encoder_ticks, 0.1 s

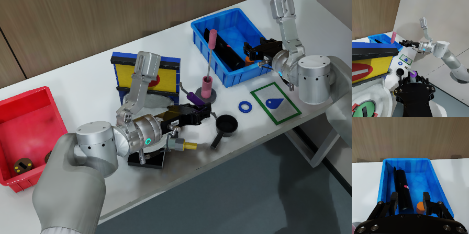R joints 28 7 -10 -81 17 40 -22, 659 -251 167, 88 -16 -45, -15 -99 7, 39. L joints -64 35 76 -70 -81 23 -40, 522 -7 211, 18 -93 -33, -80 -34 50, 16. Camera 151 252 830, 50 -26 -83, -46 -89 0
2362,2128,1933,1128,2244,2499,1798,39,1324,2452,2915,1253,1123,2312,1594,16

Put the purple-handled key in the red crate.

2220,2202,1884,982,2228,2396,1882,39,1341,2453,2910,1238,1116,2308,1604,0
